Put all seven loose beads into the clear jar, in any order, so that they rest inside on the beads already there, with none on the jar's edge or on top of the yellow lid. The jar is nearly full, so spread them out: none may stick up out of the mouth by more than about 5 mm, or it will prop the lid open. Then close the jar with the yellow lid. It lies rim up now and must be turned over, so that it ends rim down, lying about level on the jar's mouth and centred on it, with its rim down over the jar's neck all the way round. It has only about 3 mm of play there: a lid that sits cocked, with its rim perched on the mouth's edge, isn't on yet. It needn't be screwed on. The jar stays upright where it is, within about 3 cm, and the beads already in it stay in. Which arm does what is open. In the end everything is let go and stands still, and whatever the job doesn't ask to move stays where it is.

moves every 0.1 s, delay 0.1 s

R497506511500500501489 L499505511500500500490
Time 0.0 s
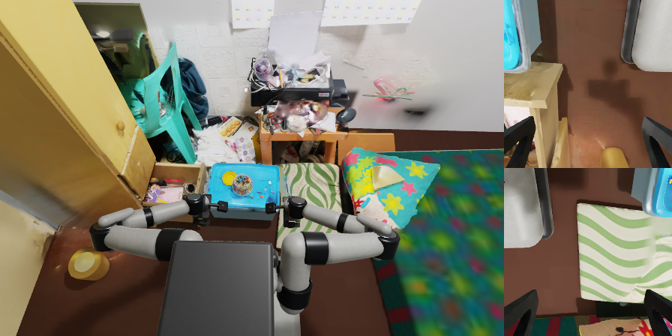C557 R539782368501600501503499600089e591695314 L445782371497600499500499400090e391694320

R493511522500500502489 L500509522500500499490
R487518539500501505483 L500515539504490496484
R481523546499501509489 L503519546506480492490
R478525553499501511483e484533531 L502522546508474489484
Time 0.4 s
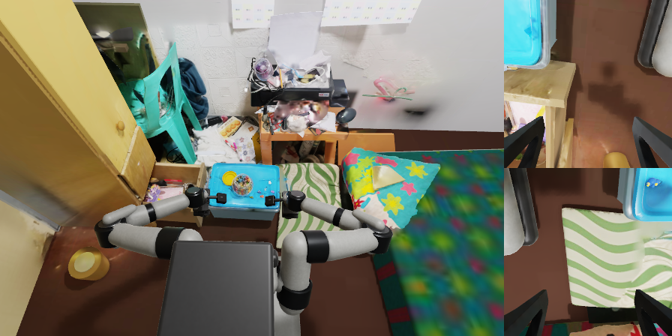C557 R538787381498600503506497600070e589701320 L443785384500600504510504401071e392700324

R478526554498501512489e480534530 L502523542508472488490
R478525557498501509483 L502523538508471488485
R478525557499500506489 L503522536508470487490
R477529551499498503484 L505522534508471487484e515555503
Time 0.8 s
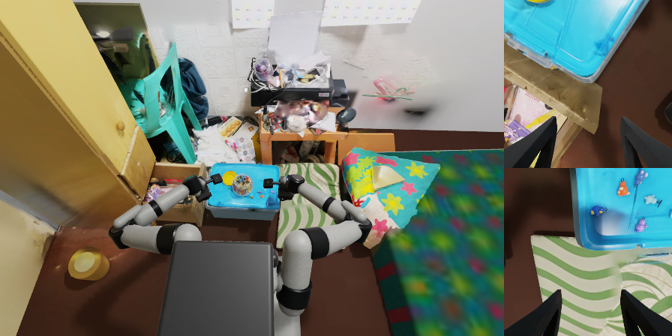C557 R533799409485599503510499599043e579716334 L441791407511596525556514419047e395721328

R479531547499498502490 L505524533508471487490e521556502
R483530535500498502495 L506523535509471487485
R485529524 L506522538509471487490
R488524510 L508526537508472487492
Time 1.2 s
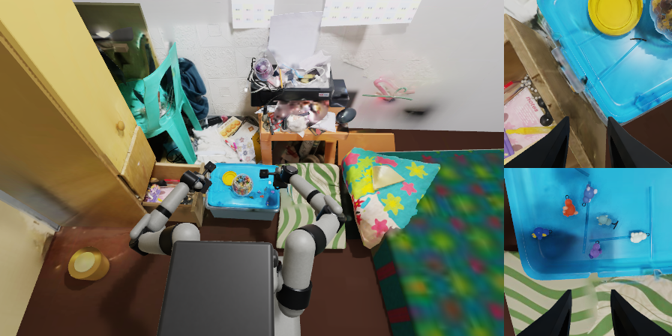C557 R529809424483599503509499600033e566725344 L439798421512590542584514448029e403740329

R491519502 L509527539508474487500
R492509500 L509524536507479489500
R496502503 L508522531506484492500
R499498503 L506516524504491496500e530509512
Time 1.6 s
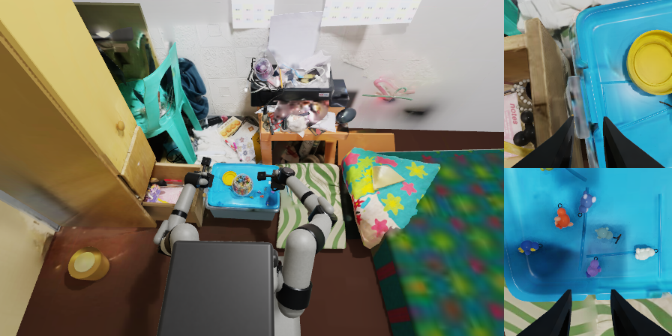C557 R527816424483598501509501600033e561730346 L439809436508584554598504480024e420755332

R499498503 L505513517502497498500e522503511
R499498503 L508505510
R499498503 L507500504
R499498503 L504495504
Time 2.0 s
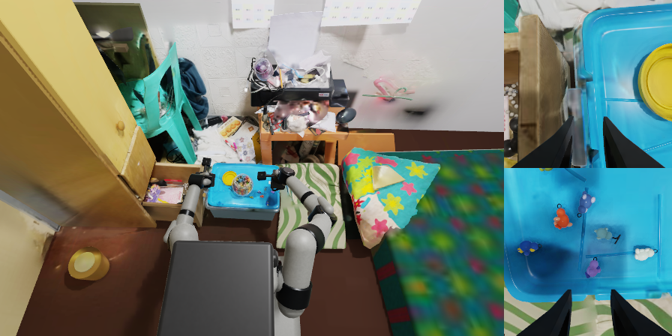C557 R527816425482598501509501600033e561730346 L439815440506583556599502486024e427757334

R499497503 L504495503
R499497503 L504496503
R499498502 L504498502
R499499502 L504497502
R499498502 L504497503
R498499501 L504497502
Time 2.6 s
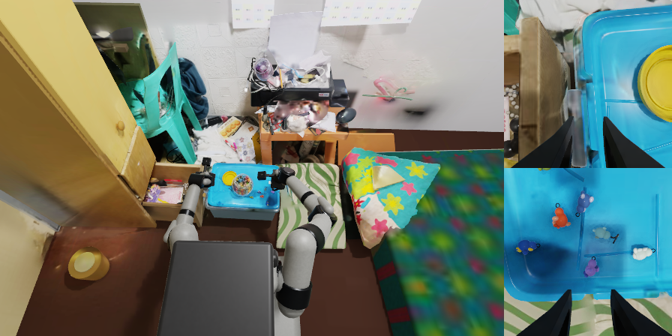C557 R527816425483598501509500600033e561730346 L439815440506583556599502486024e427757335

L504496503
L504497502
L504497502
L504497502
L504498502
L504498502
L503498502
L503497502
L503497502
L503498502
L503498502
L503497502
L503497502
L503498502
L503498502
L503497502
R499508500 L503497502
R499517500 L503498502
R496523499 L503498502
R496524498 L503498502
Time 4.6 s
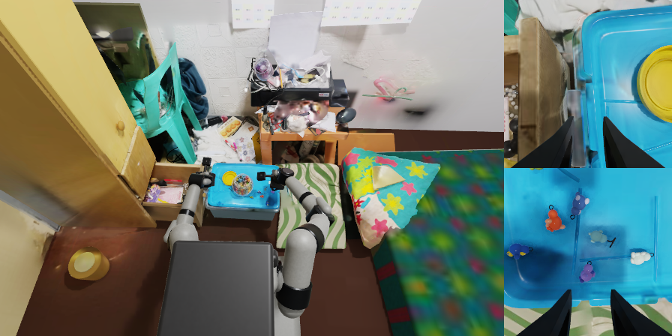C557 R527820426483599503508499600033e559731346 L440815440506583556599502486024e427757335

R495516499 L503497502
R495510499 L503497502
R497507500 L503498502
R499508500 L503498502
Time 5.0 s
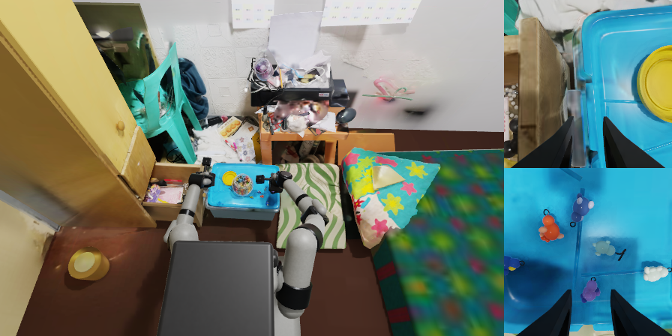C557 R525826426483599502508499600033e554735347 L440815440506583556599502486024e427757335

R499508499 L503497502
R499507499 L503497502
R498505500499500500475 L503498502
R499504500500500500475 L503498502
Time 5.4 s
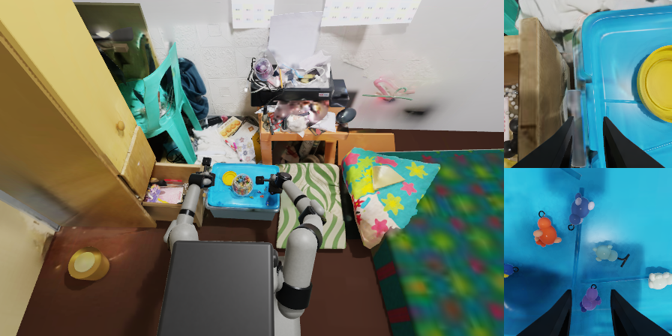C557 R525829426483599502508499600020e553735347 L440815440506583556599502486024e427757335

R499502499500500501488 L503498502
R500502499 L503497502
R496492498 L503497502
R493480499 L503498502
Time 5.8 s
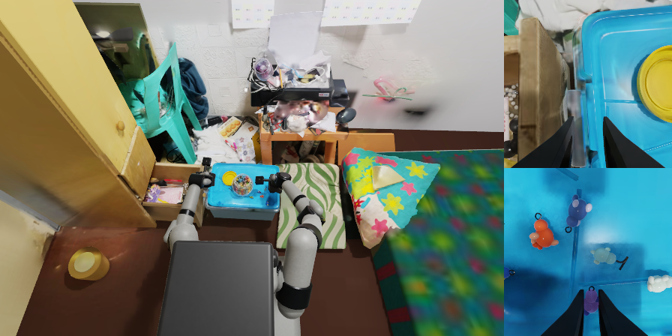C557 R524829426483598502508499600012e552735348 L440815440506583556599502486024e427757335

R481464499499500500504 L503498502
R475451502 L503497502
R464445504 L503497502
R458446502499500502500 L503498502
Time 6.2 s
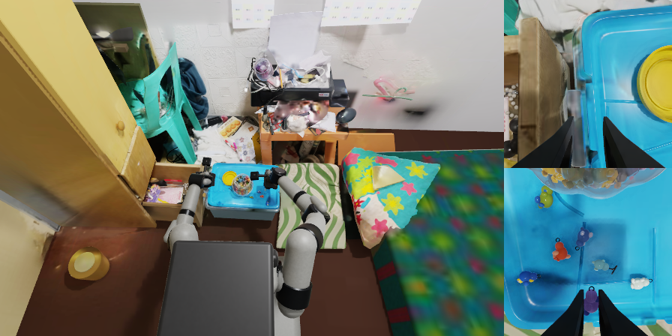C557 R515812427484599503509499600012e554730349 L440815440506583556599502486024e427757335

R453455501499499503500 L503498502
R451461500499499503500 L503497502
R453476499498499502500 L503497502
R456488498498498502500 L503498502
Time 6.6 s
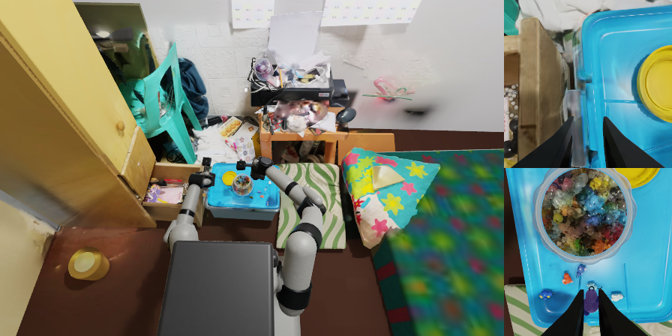C557 R499797429481598503508498600012e550725352 L440815440506583556599502486024e427757335

R475503497 L503498502
R492512497 L503497502
R504513498 L503497502
R503507498 L503498502
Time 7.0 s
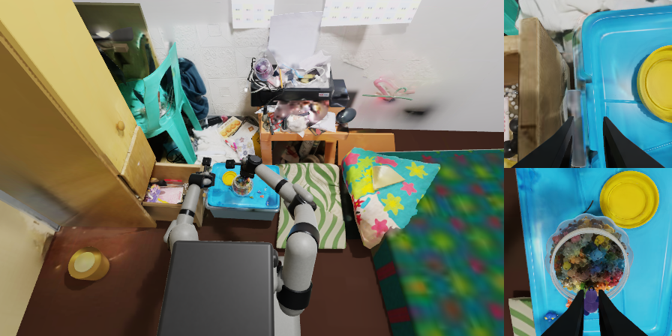C557 R489796429479598502507499600012e543724354 L440815440506583556599502486024e427757335

L503498502
L503497502
L503497502
L503498502
L503498502
L503497502
L503497502
L503498502
L503498502
L503497502
L504497502
L503498502
L503498502
L503498502
L504497502
L503497502
L503498502
L503498502
L503497502
L503497502
L503498502
L503498502
L503497502
R501508502 L503497502
R502516503 L503498502
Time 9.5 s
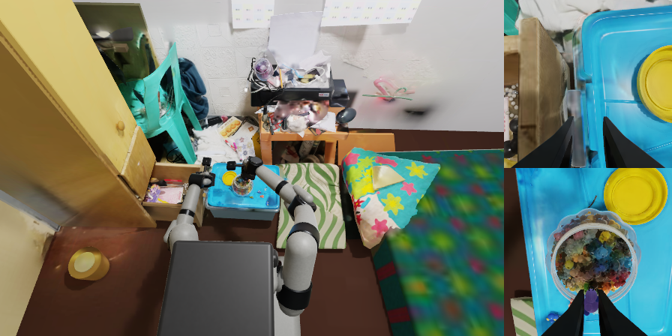C557 R489798428479598501507500600012e543725354 L440815440506583556599502486024e427757335

R503515503 L503498502
R500512500 L503497502
R499506501500501500514 L503497502
R499502501501501500508 L503498502
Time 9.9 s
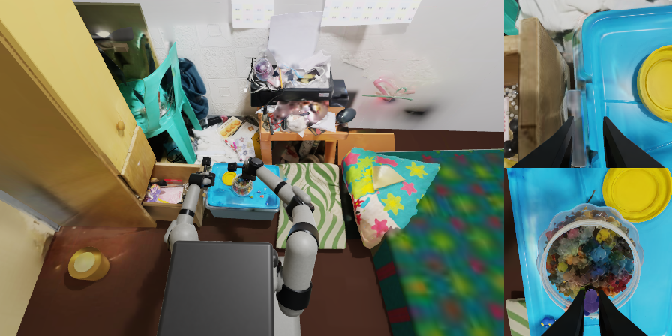C557 R490803429480598501507501600014e541726354 L440815440506583556599502486024e427757335

L503498502
L503498502
L503497502
L503497502
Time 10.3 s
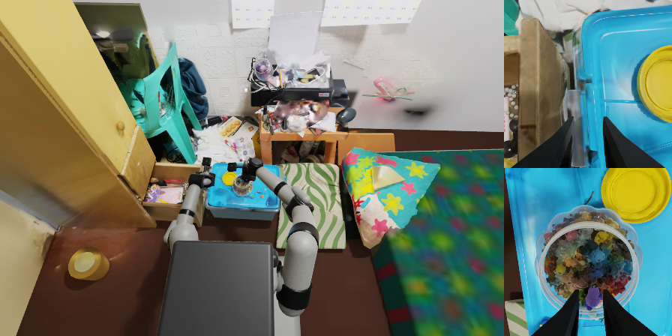C557 R490803429480598502507500600020e541727354 L440815440506583556599502486024e427757335

L503498502
R503492498500501501500 L503498502
R506484495500502502500 L503497502
R519487483502508509500 L504497502
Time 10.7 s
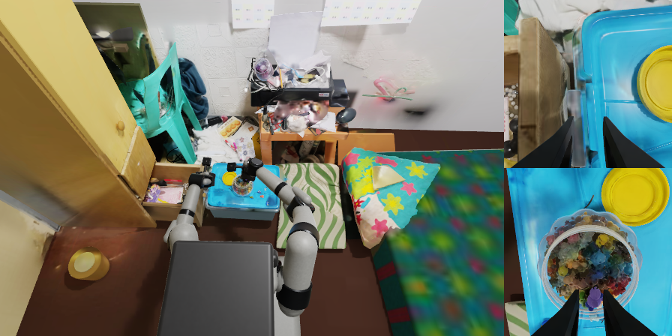C557 R489801428478597502507499600020e544728353 L440815440506583556599502486024e427757335

R531493473504514515500 L503498502
R541517469503520519505 L503498502
R543537470502522520505 L503497502
R529549472501520519508 L503497502
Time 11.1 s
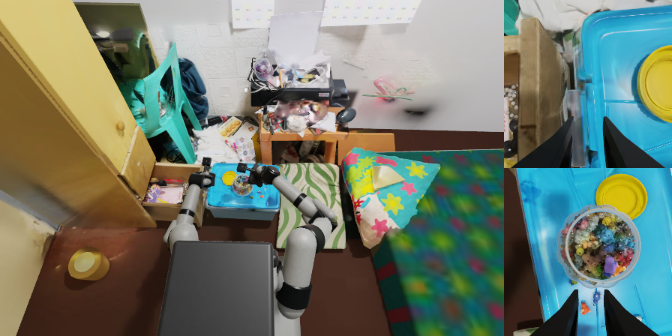C557 R498797421457588518528494596022e563737341 L440815440506583556599502486024e427757335

R515551477501516518506 L503498502
R501543487501510513507 L503498502
R496536494500505507505 L503497502
R492519504501502503500 L503497502
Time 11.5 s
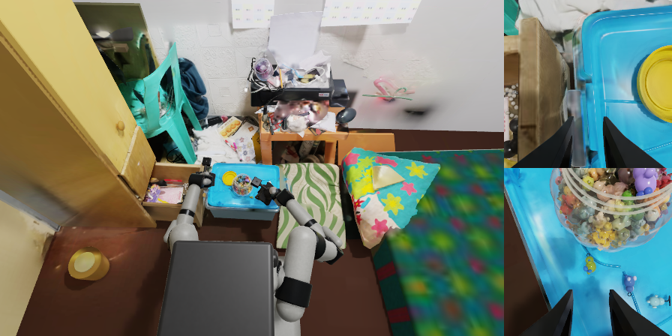C557 R503819412444578529548501588032e568753324 L440815440506583556599502486024e427757335

R492510508 L503498502
R494504505 L503498502
R498501503 L503497502
R500499502 L503497502
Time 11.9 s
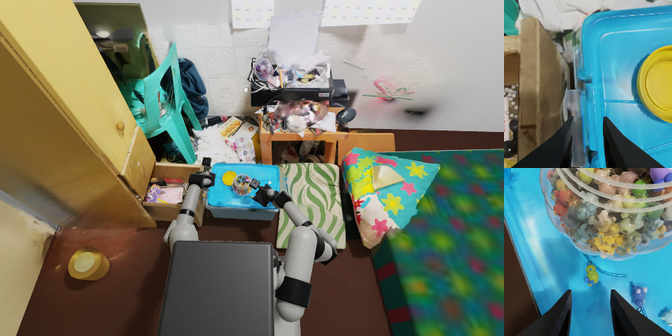C557 R501821414444577531549501587032e565756324 L440815440506583556599502486024e427757335

L503498502
L503498502
L503498502
L503497502
L503497502
L503497502
L503498502
L503498502
L503498502
L503497502
L503497502
L503498502
L503498502
L503497502
L503497502
L503498502
L503498502
L503497502
L503497502
L503498502
L503498502
L503497502
R494509503 L503497502
R488518505 L503498502
R487515504 L503498502
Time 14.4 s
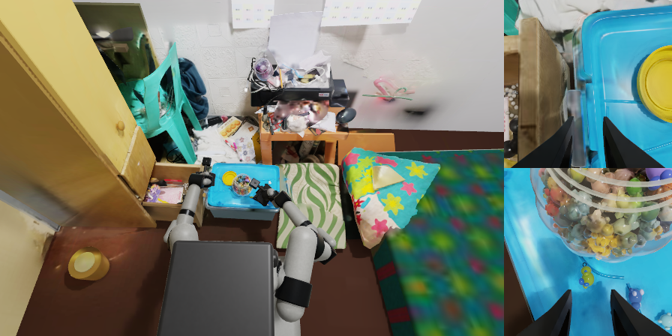C557 R501823416444577531549500587032e563756325 L440815440506583556599502486024e427757335

R489508501 L503497502
R493505501 L503497502
R495506501 L503498502
R495505501 L503498502
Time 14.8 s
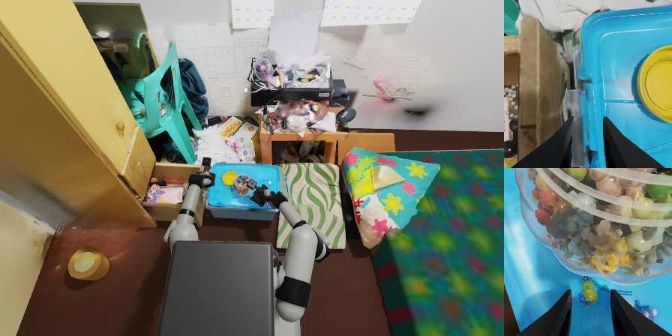C557 R498827417444577531549500587032e559757327 L440815440506583556599502486024e427757335

R495504502 L503497502
R496503501500500500475 L503497502
R497503501500500500475 L503498502
R498502500500500500488 L503498502
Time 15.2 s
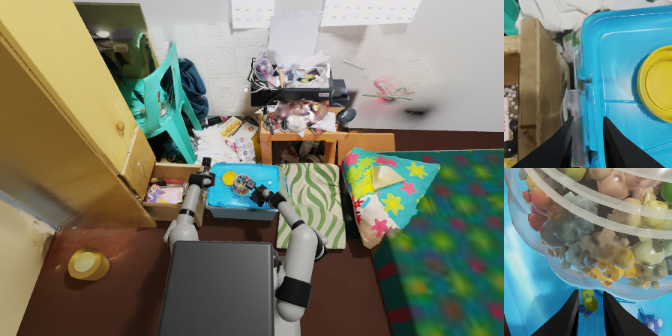C557 R496829418444577531549500587011e557758328 L440815440506583556599502486024e427757335

L503498502
R508492494 L503497502
R515483489 L504497502
R520466487497500497504 L503498502
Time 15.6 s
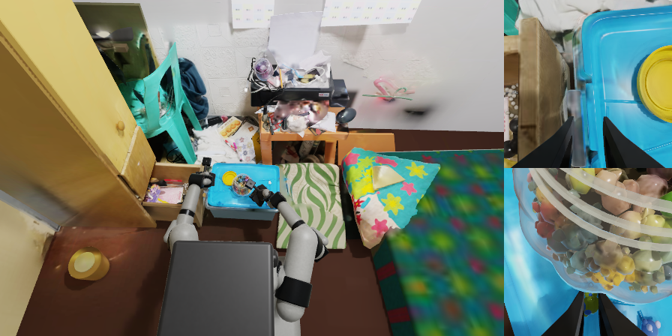C557 R497824417443576532548499588012e560756327 L440815440506583556599502486024e427757335

R522455486496500494500 L503498502
R502443497497498495500 L503497502
R487441507497498495500 L503497502
R465451513498498498500 L503498502
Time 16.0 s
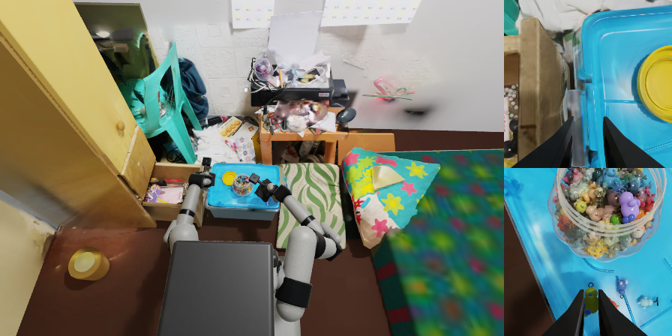C557 R503808415450582529549499587012e567750328 L440815440506583556599502486024e427757335

R454459518 L503498502
R454478516 L503497502
R462493513 L503497502
R478508504 L503498502
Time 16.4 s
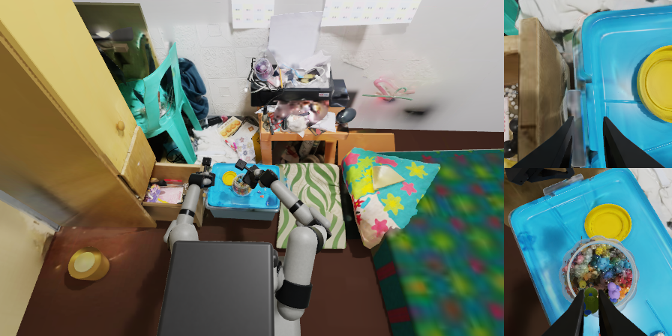C557 R485793425449581529547498588012e557745340 L440815440506583556599502486024e427757335

R491513499 L503498502
R500511498 L503497502
R500507497 L504497502
R499502498 L503498502
